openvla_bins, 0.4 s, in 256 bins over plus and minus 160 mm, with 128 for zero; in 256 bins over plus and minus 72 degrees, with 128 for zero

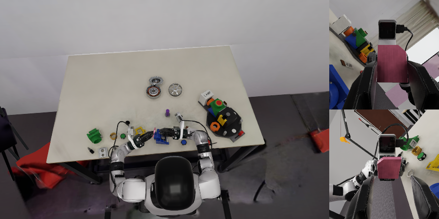R -18 113 993, -100 -9 -5, -3 -15 99, 46. L -64 122 988, 86 -50 -3, 5 15 -99, 34. Camera 1049, 0 -50 -87

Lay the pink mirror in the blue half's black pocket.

128 128 128 128 128 128 143 128 128 128 128 128 128 63
